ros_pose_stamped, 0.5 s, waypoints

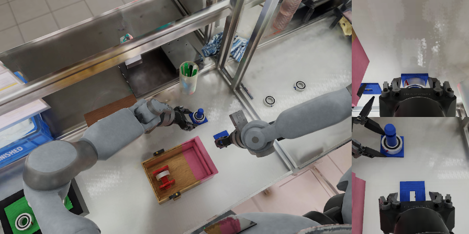R 349 -234 15, 34 0 -94, 1 -100 1, 74. L 478 -160 15, 0 -65 -76, 100 0 0, 62. Camera 129 85 988, 37 -17 -91, -42 -91 0
right_pose: {position: {x: 0.3491, y: -0.2343, z: 0.0152}, orientation: {x: 0.985, y: 0.004, z: 0.170, w: 0.003}}
right_gripper: {position: 0.0738}
left_pose: {position: {x: 0.4776, y: -0.1598, z: 0.0146}, orientation: {x: 0.663, y: 0.664, z: -0.244, w: 0.244}}
left_gripper: {position: 0.0620}

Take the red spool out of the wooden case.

right_pose: {position: {x: 0.3501, y: -0.2325, z: 0.0415}, orientation: {x: 0.985, y: 0.005, z: 0.174, w: 0.000}}
right_gripper: {position: 0.0744}
left_pose: {position: {x: 0.4791, y: -0.1564, z: 0.0151}, orientation: {x: 0.663, y: 0.665, z: -0.242, w: 0.243}}
left_gripper: {position: 0.0760}
